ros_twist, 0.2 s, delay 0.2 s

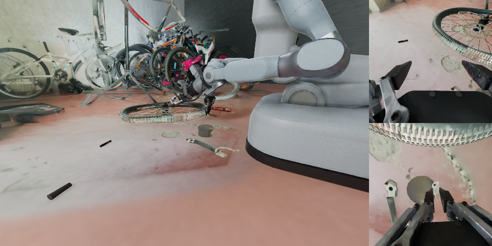R 335 -62 125, 11 1 -99, -23 -97 -4, 14. L 421 219 231, 80 -11 -58, -14 -99 -1, 101. Camera -68 963 457, 46 -82 -34, -87 -49 0

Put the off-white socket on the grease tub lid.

right_twist: {linear: {x: 0.014, y: 0.036, z: -0.045}, angular: {x: -0.03, y: -0.01, z: 0.00}}
right_gripper: {position: 0.000}
left_twist: {linear: {x: 0.000, y: 0.000, z: 0.000}, angular: {x: 0.00, y: 0.00, z: 0.00}}
left_gripper: {position: 0.101}
